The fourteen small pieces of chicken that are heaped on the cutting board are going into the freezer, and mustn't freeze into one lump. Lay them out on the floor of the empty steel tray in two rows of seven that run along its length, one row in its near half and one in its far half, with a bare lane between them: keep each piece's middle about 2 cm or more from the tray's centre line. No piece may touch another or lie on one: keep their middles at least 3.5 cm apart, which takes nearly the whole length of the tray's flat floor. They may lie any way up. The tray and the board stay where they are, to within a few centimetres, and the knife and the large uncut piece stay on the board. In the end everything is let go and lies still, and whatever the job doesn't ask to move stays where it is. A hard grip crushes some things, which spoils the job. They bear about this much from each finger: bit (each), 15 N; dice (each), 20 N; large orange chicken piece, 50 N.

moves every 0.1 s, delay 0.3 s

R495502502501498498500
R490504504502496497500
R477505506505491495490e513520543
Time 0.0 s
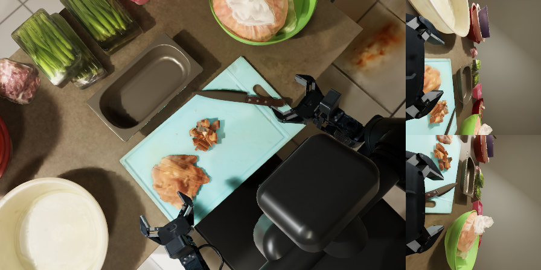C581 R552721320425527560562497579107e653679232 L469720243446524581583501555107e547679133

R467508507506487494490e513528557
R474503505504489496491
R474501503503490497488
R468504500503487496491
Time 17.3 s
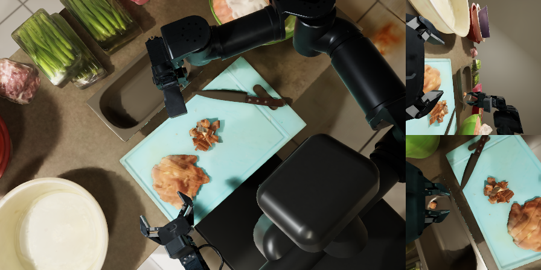C581 R481733322508600504406509466039e559664334 L469720243446524581583501555107e547679133

R510505472495481499500
R510507470495480499500
R510509471495481499500
R509509473495483499500
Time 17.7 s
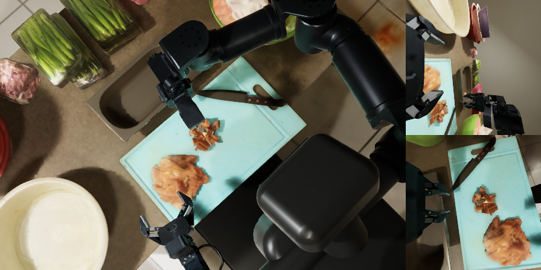C581 R486734310510600500422508438039e559663334 L469720243446524581583501555107e547679133

R507507481496488500500
R505506485497491500500
R505506487498492500500
R504506487498492500500
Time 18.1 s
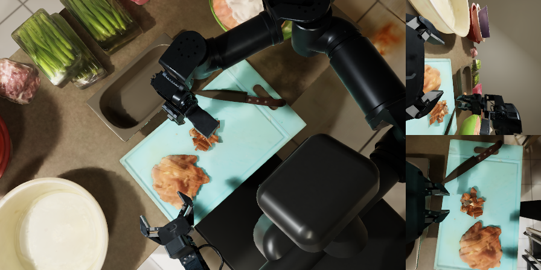C581 R489736301511599496436504423039e558664333 L469720243446524581583501555107e547679133

R503504489498493500500
R502503491498495500500
R501502496
R502503496499497499500
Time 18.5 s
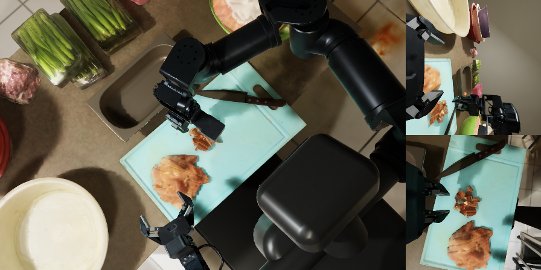C581 R490738297511599495444502417039e557665332 L469720243446524581583501555107e547679133

R502503494499496500500
R502503492499495500500
R502503494499496500500
R501502496
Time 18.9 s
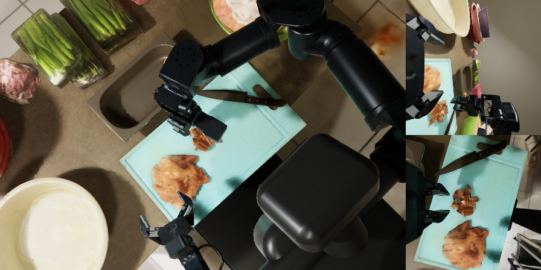C581 R491739295512599494448501415039e556665332 L469720243446524581583501555107e547679133

hold
hold
hold
R498504501
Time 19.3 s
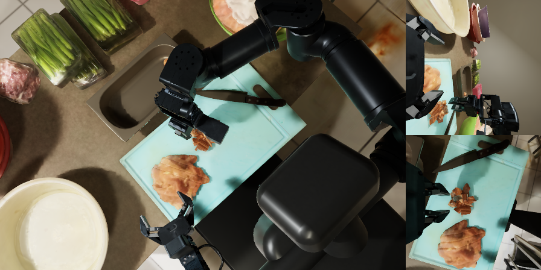C581 R492739293512599493451500413039e555666331 L469720243446524581583501555107e547679133

R496506502
R494511503
R492515504
R495517503
R498518501
R502515498
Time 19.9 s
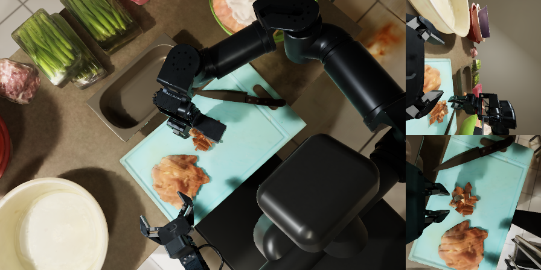C581 R489743295512599493451500413039e554667330 L469720243446524581583501555107e547679133

R505513497
R506508496
R507504496
R506501497e506507501
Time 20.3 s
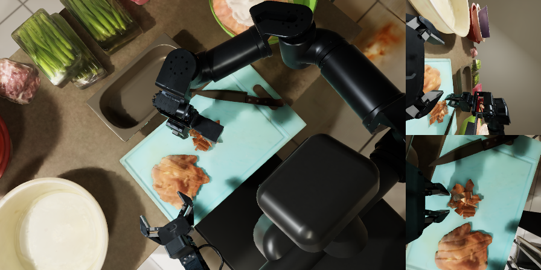C581 R489749295512599494451500413039e553670328 L469720243446524581583501555107e547679133

R505501499e505507501
R502501498499500500495
R501500499500500500495
R500500500500500500490
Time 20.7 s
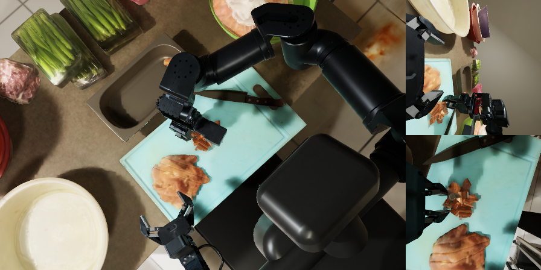C581 R492750293512599493451500413039e555671328 L469720243446524581583501555107e547679133

R500500500500500500490
R500500501500500500490
R499500501500500500490
R500500501500500500490
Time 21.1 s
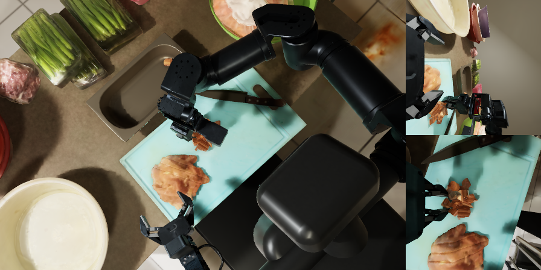C581 R492750293512599493451500413029e555672329 L469720243446524581583501555107e547679133

R500500500500500500490
R500500500500500500490
R500500500500500500490
R500500500500500500490
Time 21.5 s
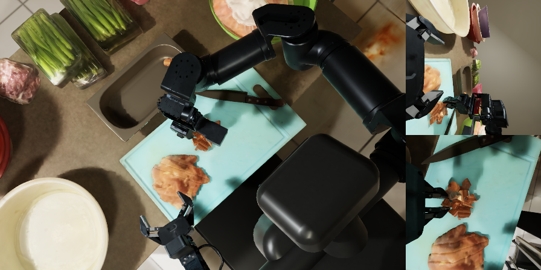C581 R492750293512599493451500413021e555672329 L469720243446524581583501555107e547679133

R500500500500500500491
R500500500500500500495
R500500500500500500495
R500496500500500500495
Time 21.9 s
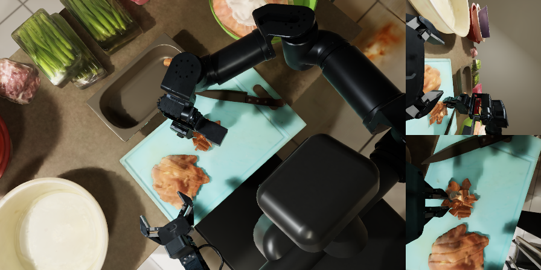C581 R492750293512599493451500413018e555672329 L469720243446524581583501555107e547679133

R499492500500500500505
R497482502
R496474503
R494468511502500503500
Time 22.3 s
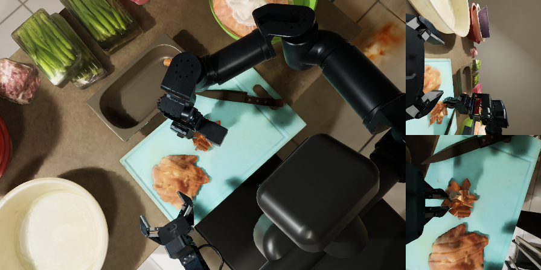C581 R492748293513599493451500413018e555671329 L469720243446524581583501555107e547679133

R494466517503500505500
R494467527505501508500
R494470533506500510500
R496478528505500509500
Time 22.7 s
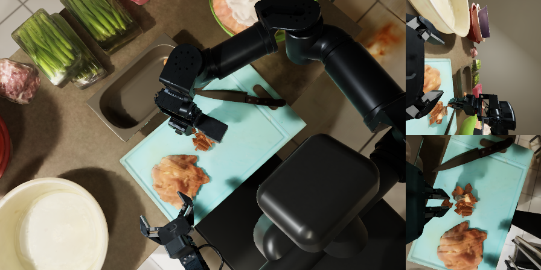C581 R491738296510599495451500413018e557667332 L469720243446524581583501555107e547679133

R497484520503500506500
R499492509501500503500
R499496504
hold
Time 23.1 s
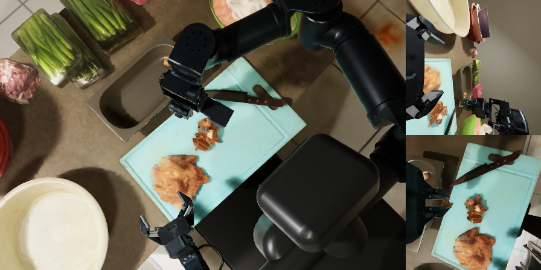C581 R489729307499600502451501413018e562662336 L469720243446524581583501555107e547679133

hold
hold
R498499504501498500500
R497500508501496500500
R495501518501491500500
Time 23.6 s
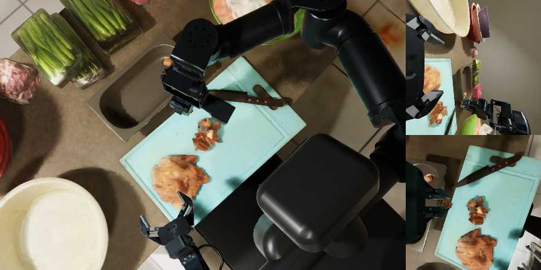C581 R489729308498600502451501413018e563661337 L469720243446524581583501555107e547679133

R493502526502486499505
R491502533503484498500
R500500500500500500500
R500500500500500500500
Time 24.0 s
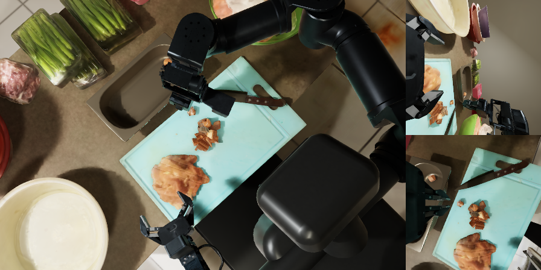C581 R487730316498600504467503406011e560659336 L469720243446524581583501555107e547679133

R503503501499494499500
R498501507
R499499500
hold
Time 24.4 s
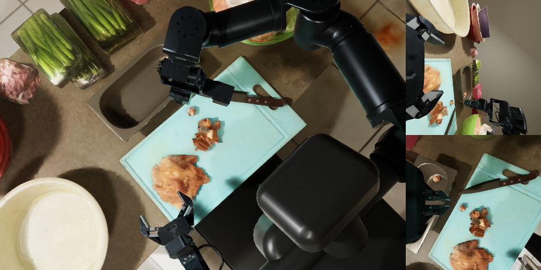C581 R487730317498600504470503405010e558659335 L469720243446524581583501555107e547679133

hold
R501500498500498500533
R501500496500496500533
R502501492499491499524
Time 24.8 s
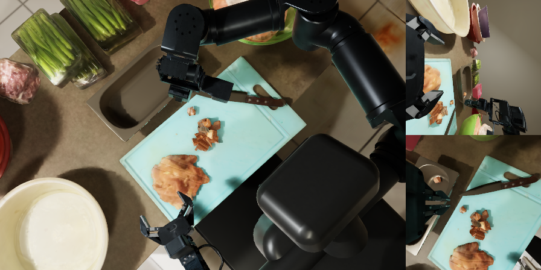C581 R487730317498600504470503405010e557658334 L469720243446524581583501555107e547679133

R504501488499486499508
R504501486499484499500
R504501484498483499500
R503505486498486499500
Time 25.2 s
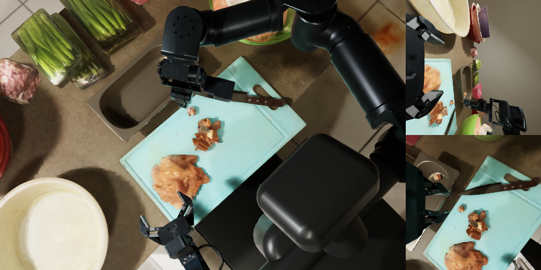C581 R488730315499600503482503402042e556658333 L469720243446524581583501555107e547679133

R503508489498489499500
R502513493499494500500
R500516495e498500499
R501519496e498498499
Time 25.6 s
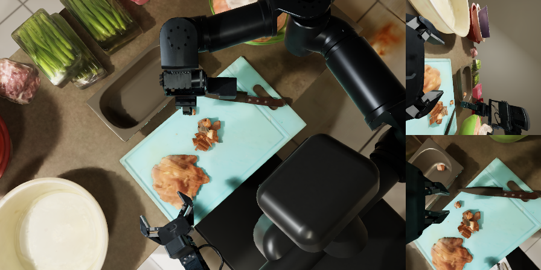C581 R490732310500600501503501400043e553659331 L469720243446524581583501555107e547679133

R502517501
R501517500
R501519498
R500520498
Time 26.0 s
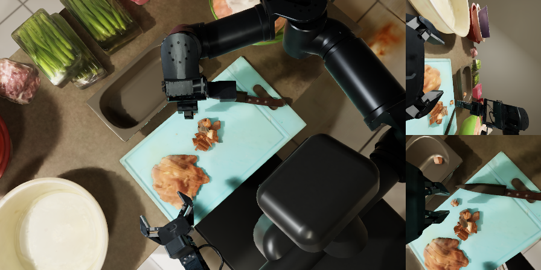C581 R490738309499600501504501400043e553661331 L469720243446524581583501555107e547679133

R501520497e496500497
R501518497e496497498
R501515502
R500510500
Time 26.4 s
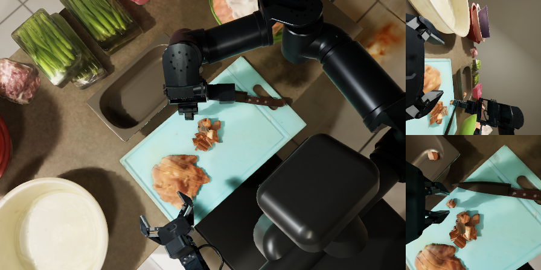C581 R490747309499600500503500400043e552664329 L469720243446524581583501555107e547679133

R501508498
R501504499500499499495
R501503499500499499495e498496500
R500501500500500500490
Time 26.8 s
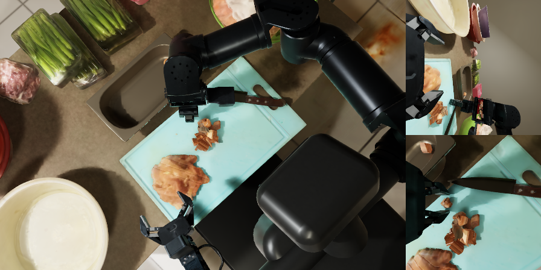C581 R490750309499600501504501400043e552664329 L469720243446524581583501555107e547679133

R500500501500500500490
R500500500500500500490
R500500501500500500490
R500500500500500500490
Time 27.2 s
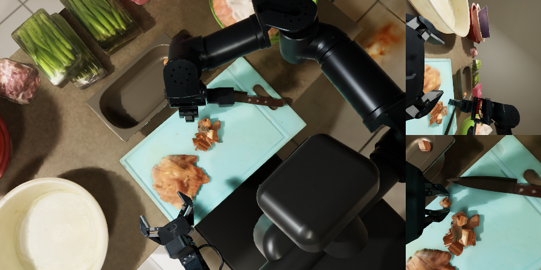C581 R490751309500600500504500400033e551663329 L469720243446524581583501555107e547679133

R500500499500500500490
R500500500500500500490
R500500500500500500490
R500500500500500500490
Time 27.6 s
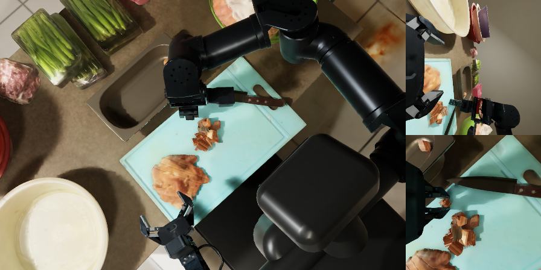C581 R490751309500600500504500400023e551663329 L469720243446524581583501555107e547679133

R500500500500500500495
R500500500500500500495
R500496500500500500495
R500492500500500500505
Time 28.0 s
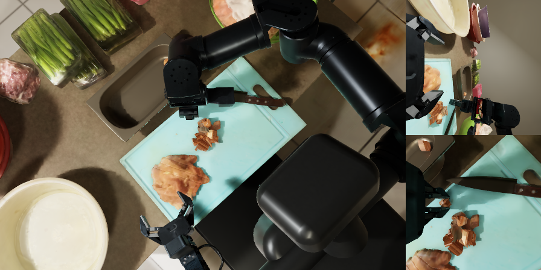C581 R490751309500600500504500400022e551663329 L469720243446524581583501555107e547679133

R499480502
R498470504501500501500
R495462507502500502500
R495459509502500503500e502468507
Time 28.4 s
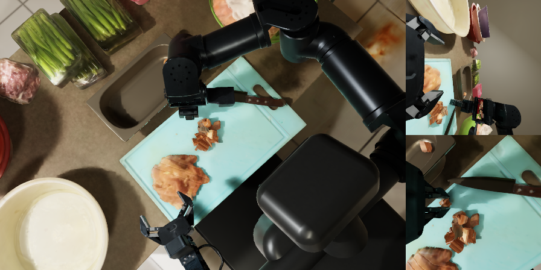C581 R490747308501600500504500400022e551661330 L469720243446524581583501555107e547679133

R495467509502500502500e502471505
R496477509
R498489504
R499496502
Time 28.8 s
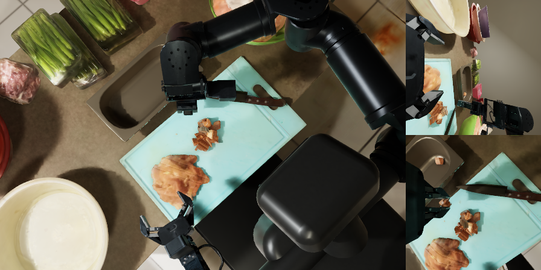C581 R488733310498600501504501400022e552653331 L469720243446524581583501555107e547679133

hold
hold
hold
R499500507501499500500
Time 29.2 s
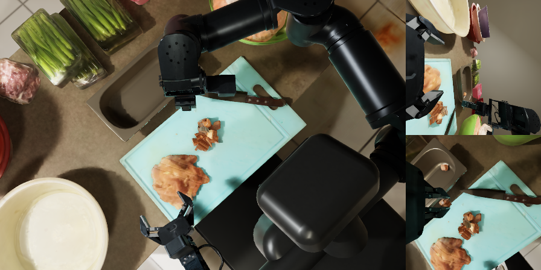C581 R488731311498600502504502400022e552649332 L469720243446524581583501555107e547679133

R497500513
R494500523502499500500
R492501531502498500500
R492500525e493489495
R492500524501499500500e492485494
R492499535505498499500
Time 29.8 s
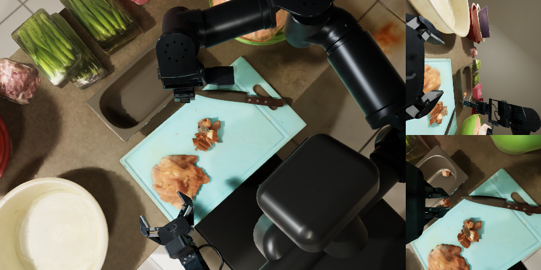C581 R486731321498600506508506400022e550649331 L469720243446524581583501555107e547679133

R492500535504498499500
R492509530503498499500
R493517528
R497514516e493498493
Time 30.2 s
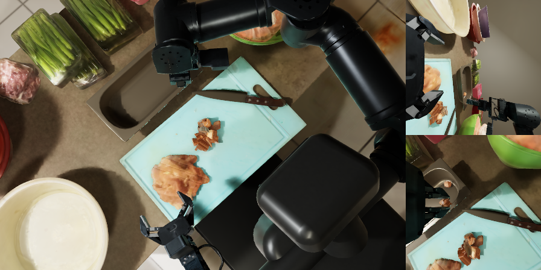C581 R483732333499600508510508401022e547646328 L469720243446524581583501555107e547679133

R500517507e495502495
R500518506
R501521504
R501518501
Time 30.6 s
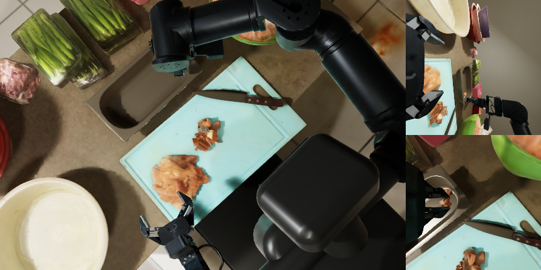C581 R481737340499600510511510401022e544647326 L469720243446524581583501555107e547679133

R501514500
R500512500
R501511500
R501510500
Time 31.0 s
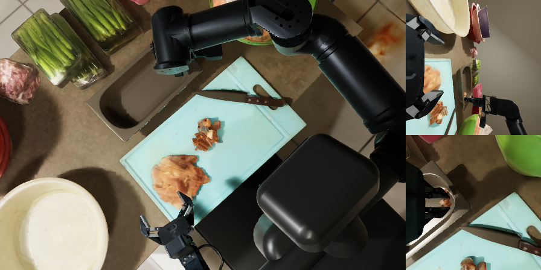C581 R481744341499599510511510401021e543650325 L469720243446524581583501555107e547679133

R500509500
R500507500
R500506499
R500506500
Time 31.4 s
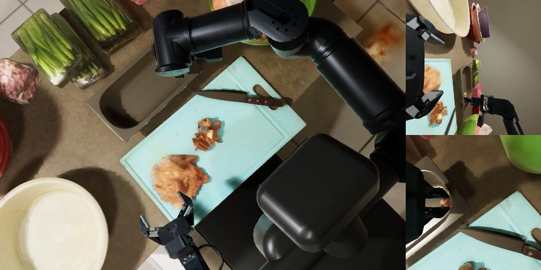C581 R481747342499599510511510401021e543652324 L469720243446524581583501555107e547679133

R500505500500499500514
R501504500501499500511
R501502499500500500507
R501501498
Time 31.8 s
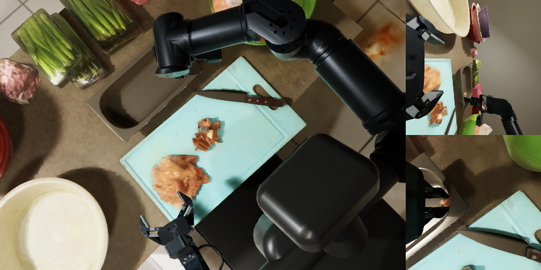C581 R481749342499599510511510401024e543653323 L469720243446524581583501555107e547679133

hold
hold
hold
hold
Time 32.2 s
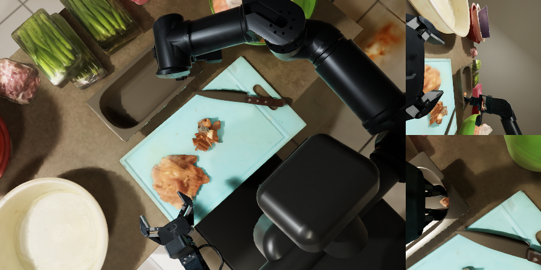C581 R481749342499599510511510401031e543653324 L469720243446524581583501555107e547679133

R500497499
R500493499
R499481499501500500507
R498471499501500500507
R499465493500500501508
R502464489500501501500
R507473480499503501500
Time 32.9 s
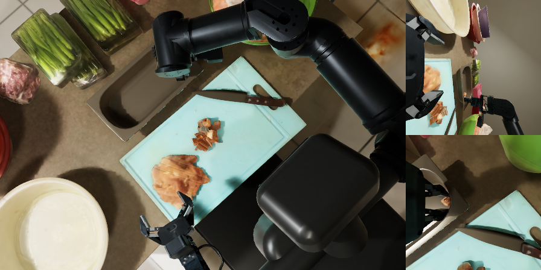C581 R482744341500600510511510401036e544650325 L469720243446524581583501555107e547679133

R510483473499504501500
R509492477498503501500
R510498476498503501500e510495508
R513501471498504501500e512494509
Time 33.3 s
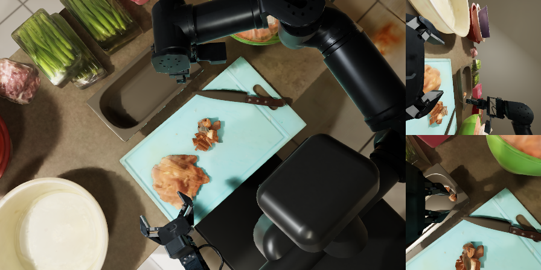C581 R485733333500600510507510401040e547645328 L469720243446524581583501555107e547679133

R516501473500504500500
R516502473499505500500
R516504469498505500500
R516504470499504499500
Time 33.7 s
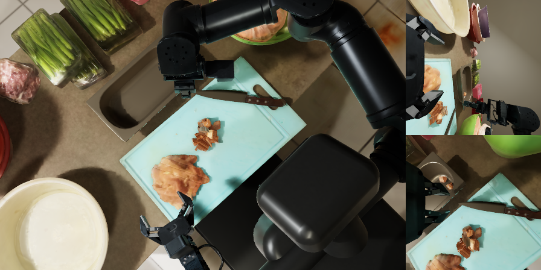C581 R489733321499600507501507400040e552644332 L469720243446524581583501555107e547679133

R516505470499504499500
R516506469498504500500
R516506470498504500500e511512507
R511504481e507511504
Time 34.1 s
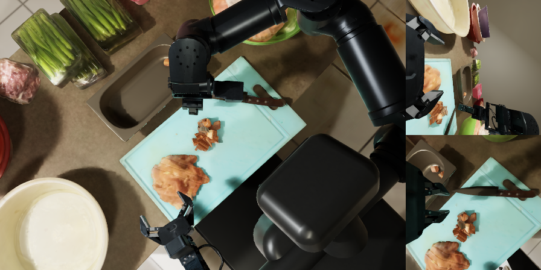C581 R495734309499600504493504400040e556645335 L469720243446524581583501555107e547679133

R508504483498502500505
R507503484499503500505
R508503483
R507503486499501500500
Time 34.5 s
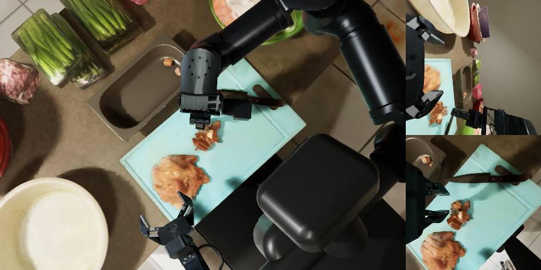C581 R499736300499600503488502401042e559648336 L469720243446524581583501555107e547679133

R506502489499502500500
R505502492
R504502493
R504502493500501500500
